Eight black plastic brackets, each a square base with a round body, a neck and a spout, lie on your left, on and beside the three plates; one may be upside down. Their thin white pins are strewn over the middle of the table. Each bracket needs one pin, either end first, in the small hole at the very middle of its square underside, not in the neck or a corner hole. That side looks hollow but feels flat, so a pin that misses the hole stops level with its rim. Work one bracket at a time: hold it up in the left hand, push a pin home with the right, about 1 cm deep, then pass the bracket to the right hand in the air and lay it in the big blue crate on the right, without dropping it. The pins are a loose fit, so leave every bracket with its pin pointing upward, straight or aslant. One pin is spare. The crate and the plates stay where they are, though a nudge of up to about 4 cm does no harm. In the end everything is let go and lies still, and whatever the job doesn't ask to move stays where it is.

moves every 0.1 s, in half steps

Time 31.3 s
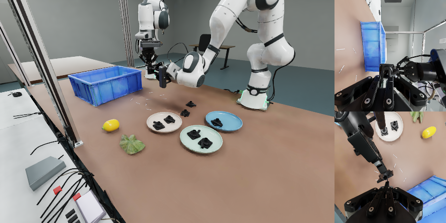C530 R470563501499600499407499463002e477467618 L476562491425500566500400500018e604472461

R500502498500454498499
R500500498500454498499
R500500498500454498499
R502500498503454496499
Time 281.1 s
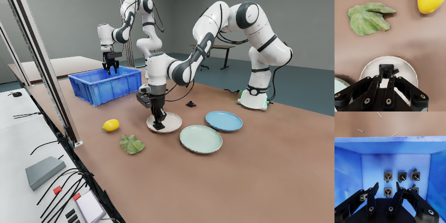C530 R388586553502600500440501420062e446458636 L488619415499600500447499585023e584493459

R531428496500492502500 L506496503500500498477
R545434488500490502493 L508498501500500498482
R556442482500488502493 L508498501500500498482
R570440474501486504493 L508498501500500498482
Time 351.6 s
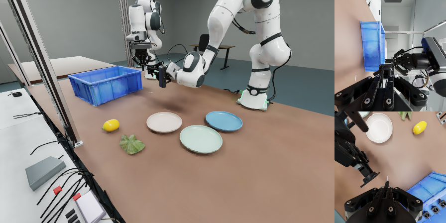C530 R460565497502600498403502478001e463466615 L476562491425500566500400500018e602471469

R498480510
R498480512
R496480511
R496484509
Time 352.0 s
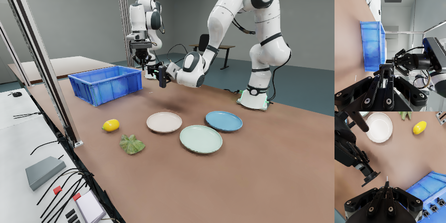C530 R460564498501600499403501477001e463466614 L476562491425500566500400500018e602471469

R496488509
R497492507
R499496508
R499500506
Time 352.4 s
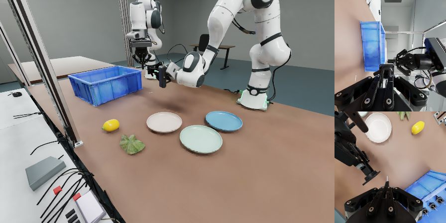C530 R460562498500600499402500479001e463466615 L476562491425500566500400500018e602471469

R501502506
R501504506
R501504504
R502502502
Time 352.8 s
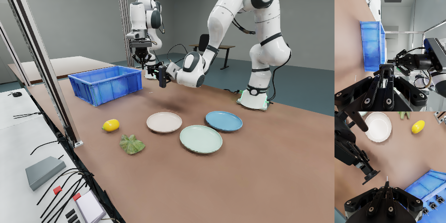C530 R460562499500600500402500479001e463465615 L476562491425500566500400500018e602471469

hold
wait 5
R508502499
R520502502
R530502504
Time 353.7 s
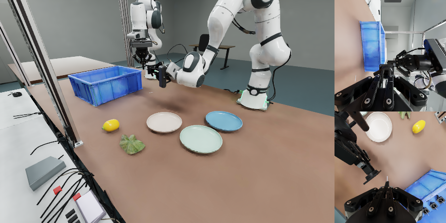C530 R461563499500600499402500479001e463465616 L476562491425500566500400500018e602471469

R537500507500502500499
R537498507
R537498507
R529498505
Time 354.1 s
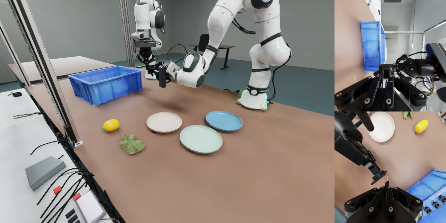C530 R466562500500600500402500479001e464465617 L476562491425500566500400500018e602471469

R525500507
R517500505
R514500503
R508500501
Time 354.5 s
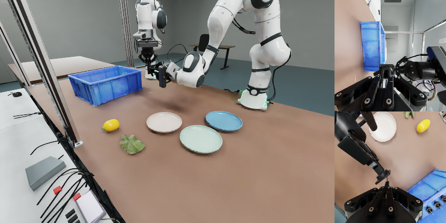C530 R469562501500600500402500480001e465465617 L476562491425500566500400500018e602471469

R504500499
hold
hold
hold
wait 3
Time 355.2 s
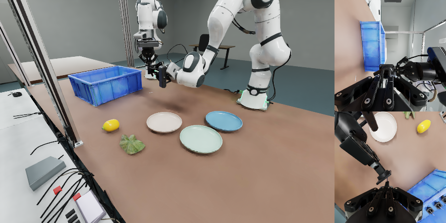C530 R470562501500600499402500479001e465465617 L476562491425500566500400500018e602471469

hold
hold
R498500500500488500499
R500500500502476500499
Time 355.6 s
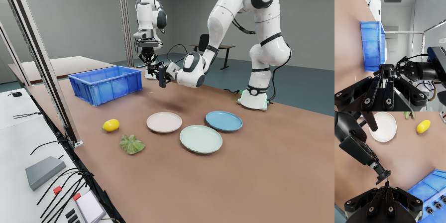C530 R469562501500600499402500479001e465465617 L476562491425500566500400500018e602471469

R502500500502464500499
R500500500502458500499
R500500500502456500499
R500500500502454498499
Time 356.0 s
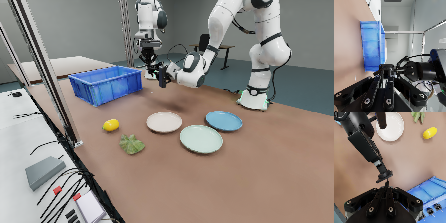C530 R469563501499600499408499461001e465465617 L476562491425500566500400500018e603471469

R502500500502454498499
R504498501502454498499
R504498501502454498499
R504498501502454498499
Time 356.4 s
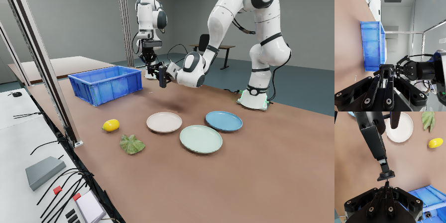C530 R469562501500600499418499443001e464465617 L477562491425500566500400500018e603471469

R503500496502462498499
R499500494502470498499
R498502491502476498499
R496502487502480498499
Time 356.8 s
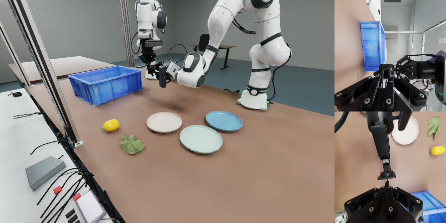C530 R469562500500600499426499432001e464464617 L477562491425500566500400500018e603471469

R497502485502480498499
R497504483502480498499
R499504482502484500499
R504504480502490500499
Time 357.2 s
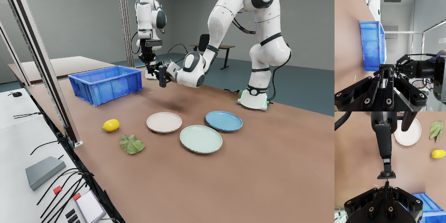C530 R468562500500600499431499428001e464465617 L477561491425499566501400500018e603471469

R506504479502492500499 L500504498
R506506479502494500499 L500506500
R508506477504494501499 L500504500
R510506478504494499499 L500504500
R510506478504494499499 L500504502
R512506478504494499499 L499504504
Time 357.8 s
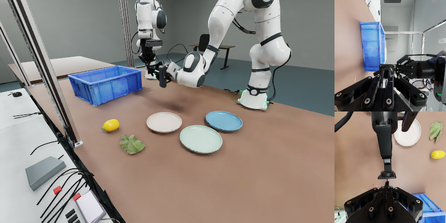C530 R468562499500600499431499428001e464465617 L477561490425500566500400500018e603471468

R512504480504494499499 L499504504
R512504482504494499499 L499502506
R512504482502494498499 L499502506
R512504482502494498499 L499502506
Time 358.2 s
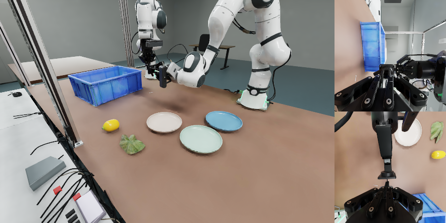C530 R468562499500600499431499427001e464465616 L477561490425500566500400500018e603471468

R512502482 L499502506
R512500482 L499500506
R509498483 L497496506
R509496483 L497494507
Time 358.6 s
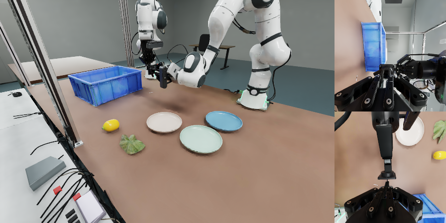C530 R469563499499600502433500426001e465466614 L477562490425501566499400500018e603471468

R509496485 L497494507
R511496486 L497494507
R509496485 L497494507
R503496494 L497494507
R497496504495500495499 L497494507
R495496505495500495499 L497494507
R495496507495500495499 L497494507
R493496507495500495499 L497494507
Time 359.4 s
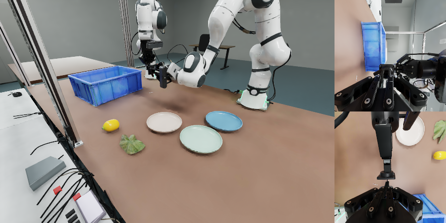C530 R468563499499600502433501425001e465466614 L477562490425501566499400500018e603471468

R492496509495500495499 L497494504
R492496511495500495499 L497496504
R492496513495502495499 L498496502
R491494517495502495499
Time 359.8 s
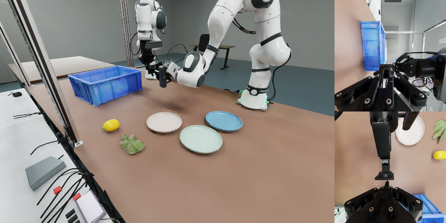C530 R467564499499600502434501425001e464466614 L477562491425500566500400500018e603471469

R490494519495502495499
R488494522495502495499 L499502496
R485494524495500495499 L499504494
R485492524495506495499 L501506492
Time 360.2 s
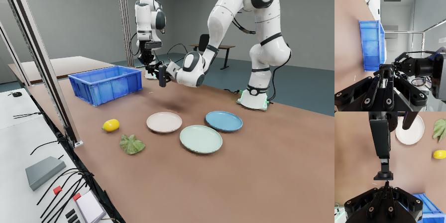C530 R466564500499600502433501425001e464466615 L476561492426499567501400500018e603471469

R485492524495510495499 L501506492
R486492522494520497499 L501506492
R486492522494528497499 L501506492
R485492517494538497499 L501506492
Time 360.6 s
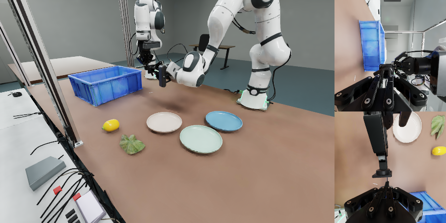C530 R465564500499600501430500429001e464465616 L476561492425499567501400500018e603471469

R483492513496546497499 L501506494
R482492507496552497499 L501506496
R485494503496554497499 L502504498
R491494504497540495499
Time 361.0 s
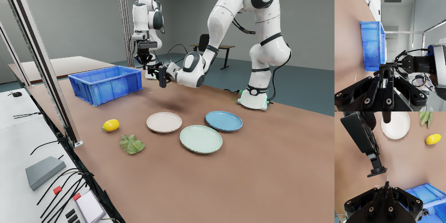C530 R462564500499600501415499448001e463465616 L476562491425500566500400500018e603471469

R494494501497538495499
R494494497496540497499
R495494493496540497499
R496496491496540497499
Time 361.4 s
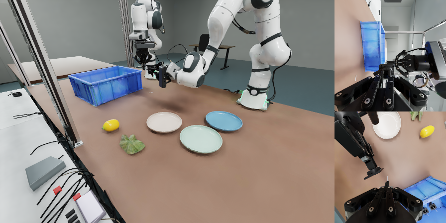C530 R460563500499600501407499462001e463465616 L476562491425500566500400500018e602471468

R496496489496534497499
R496498491496530497499
R498498491496522497499
R497498493498518498499
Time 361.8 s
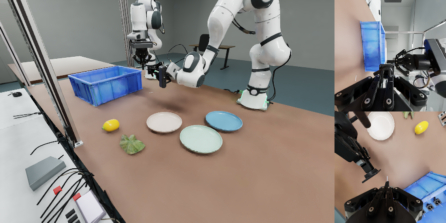C530 R460563499499600501404499473001e463466615 L476562491425500566500400500018e602471468

R499498494498514498499
R501498496498512498499
R500498498498510498499
R502496498498508498499
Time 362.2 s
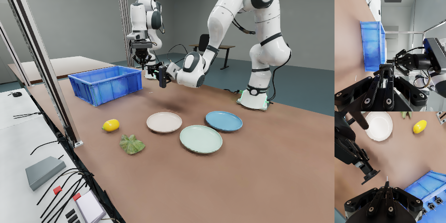C530 R460563499499600500403500476001e463466615 L476562491425500566500400500018e602471468

R500496500498506498499
hold
hold
hold
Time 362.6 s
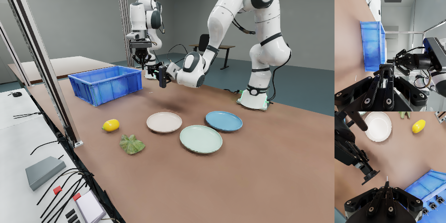C530 R460563499500600500402500478001e464466615 L476562491425500566500400500018e602471468

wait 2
R511498504
R521498506
R533498508
R539498511498502500499
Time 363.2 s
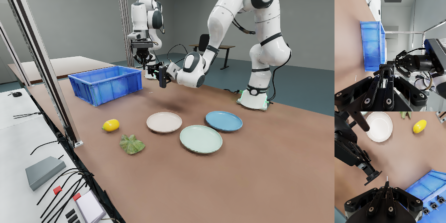C530 R462563499500600500402500479001e464466615 L477562491425500566500400500018e602471468

R538498513
R536498515
R529498518
R523496519
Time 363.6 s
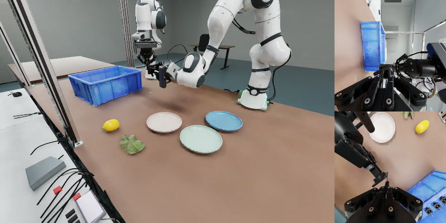C530 R468563499500600500402500480001e466466615 L477562491425500566500400500018e602471468

R517496519
R513496519
R509496516
R507496516
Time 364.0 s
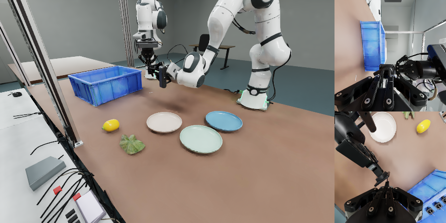C530 R469563499500600500402500480001e466466616 L477562491425500566500400500018e602471468

R506496513
R506496513
R506496513
R506496513
R504496513
R502496511
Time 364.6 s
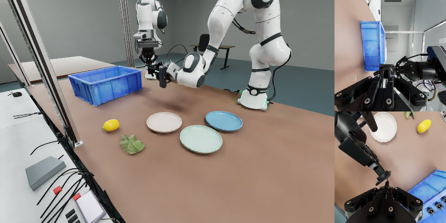C530 R470563501501600499402501480001e466465617 L477562491425500567500400500018e603471468

R499498506
R494500501
R492502499500488502499
R491502496502476502499
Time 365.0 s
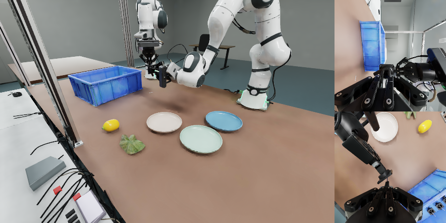C530 R471562502501600499402501478001e465464618 L477562491425500567500400500018e603471468

R491502496502464502499
R491502496502458502499
R493502497502456502499
R493502497502456500499
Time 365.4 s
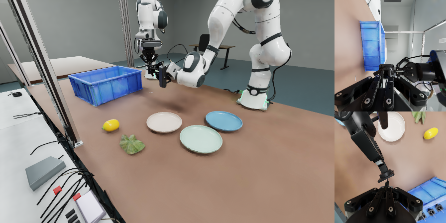C530 R471562502500600499408500461001e465464618 L477562491425500567500400500018e603471468

R493502497502456500499
R494502497502456500499
R494502497502454500499 L496500497
R496502497502454500499 L496500497
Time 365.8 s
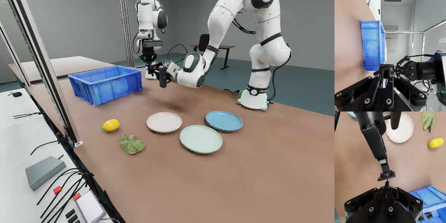C530 R470563501500600499418500443001e465464618 L477562492426500567500400500018e603471468

R497502493502462500499 L497500495
R496502491502470500499 L497500495
R494502489502476500499 L497500493
R493502484502478500499 L497500493
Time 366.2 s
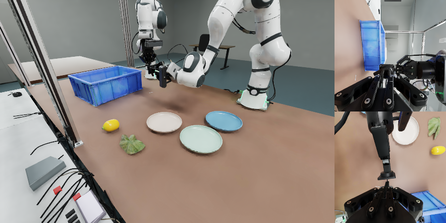C530 R469562501500600498426499433001e465464618 L477562492426500567500400500018e603471468

R493502482504480501499 L497500493
R493504482504480501499 L497500495
R495504481504484501499 L497502495
R499506482504488501499 L496504497
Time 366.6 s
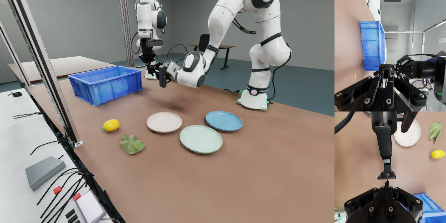C530 R469562500501600498430499428001e464464618 L477561491425499567501400500018e603471468

R501508482504492501499 L498504498
R503508482504492501499 L498504500
R506506481504492501499 L498504500
R508506481504494501499
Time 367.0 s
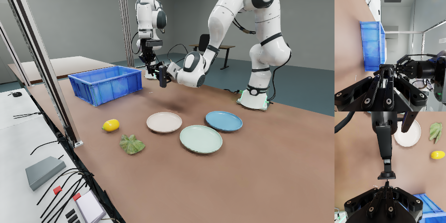C530 R469562499500600498431499428001e465465617 L477561491425500566500400500018e603471468

R510506481504494501499
R510504481504494499499
R511504484504494499499 L497502504
R511504484504494499499 L497502504
R509504483504494499499 L497502504
R509504485504494499499 L497500504
R509504485504494499499 L497500504
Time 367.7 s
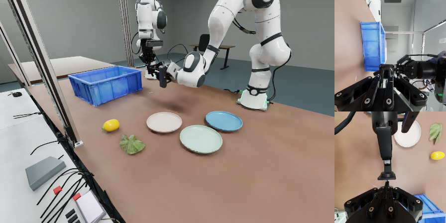C530 R469562499500600498432498427001e465465616 L477562490425500566500400500018e603471468

R508504487504494499499 L497500504
R506504489 L497500504
R503502493 L497498506
L497498506
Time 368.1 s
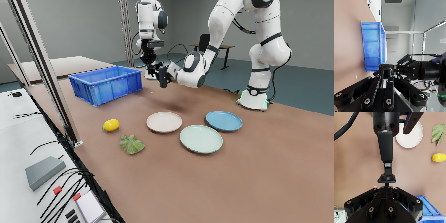C530 R470563497500600500433500425001e466466614 L477562490425501566500400500018e603471468

L497496506
L497496506
L499496506
L499496506
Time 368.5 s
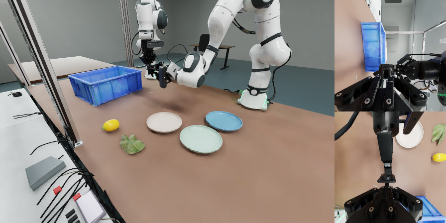C530 R470563497501600500433500425001e465467614 L477562490425500566500400500018e603471468

L499496506
L501496506
R500500500500502500540 L501496506
R500500500500502500540 L501496506
R500500500500502500540 L501496504
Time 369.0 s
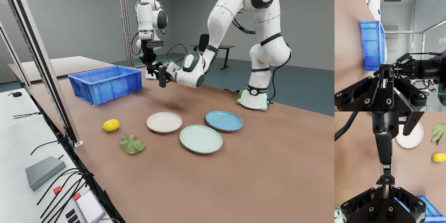C530 R470563497501600500433501426021e465467614 L476561492426500567501400500018e603471469

R498500500500500502540 L501502496
R498500500500500502540 L504506489
R498500500500500502540 L504506491
R498500500500500502529 L504506491
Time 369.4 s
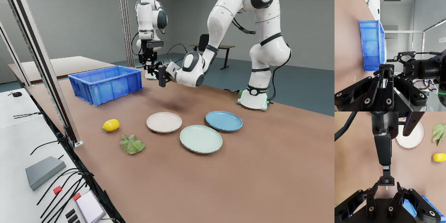C530 R470563497501600500433501426066e465467614 L476561492426499567501400500018e603471469

R498500500500500502516 L504506491
L504504491
L503502493
L503502494
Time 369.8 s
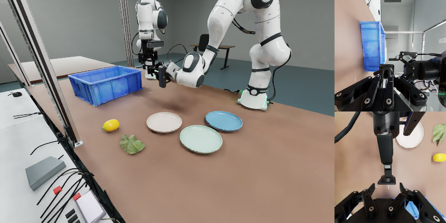C530 R471563497501600500433501426082e466467614 L476562491425500566500400500018e602471468

hold
R496500499 L504500501
R496500499 L504500503
L504500503
L502498502
R498496498495500495500 L502494500502500502490
R499492496490500490500 L502490498503500505490
